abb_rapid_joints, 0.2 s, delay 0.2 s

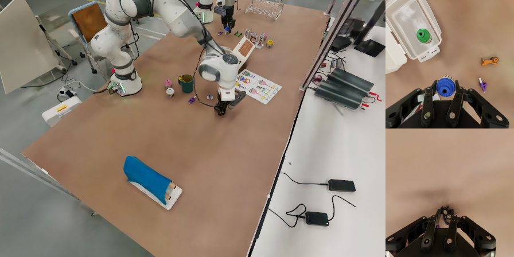R joints 6 34 1 -110 0 143 19, 619 -447 17, -1 0 -100, -22 -98 1, 34. L joints -45 -5 4 -157 7 157 73, 330 255 100, 9 -4 -100, -88 47 -10, 53. Camera 861 -1148 858, -32 50 -81, 86 50 -3
T_ROB_R: MoveAbsJ [5.6,34.3,1.3,-109.7,0.3,143.2,19.4], vmax, fine, tool0;
T_ROB_R: g_MoveTo 33.5;
T_ROB_L: MoveAbsJ [-45.1,-4.7,4.3,-156.9,7.0,157.5,72.8], vmax, fine, tool0;
T_ROB_L: g_MoveTo 52.6;

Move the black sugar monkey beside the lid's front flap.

T_ROB_R: MoveAbsJ [5.6,31.9,1.3,-110.2,0.2,141.7,19.4], vmax, fine, tool0;
T_ROB_R: g_MoveTo 33.8;
T_ROB_L: MoveAbsJ [-48.1,-0.3,0.9,-147.8,4.8,152.3,68.8], vmax, fine, tool0;
T_ROB_L: g_MoveTo 52.2;
